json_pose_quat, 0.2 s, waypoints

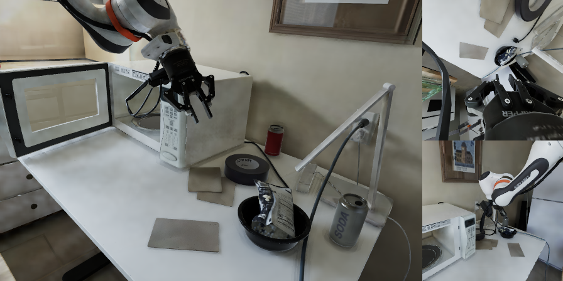R 535 -76 271, -1 -63 -78, 85 -42 32, 34. Camera 58 -508 479, 71 59 -39, 66 -75 7
{"arm": {"position": [0.535, -0.076, 0.271], "rotation": [0.290, 0.824, 0.456, -0.168], "gripper": 0.034}}

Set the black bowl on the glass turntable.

{"arm": {"position": [0.543, -0.104, 0.228], "rotation": [0.294, 0.838, 0.414, -0.199], "gripper": 0.035}}
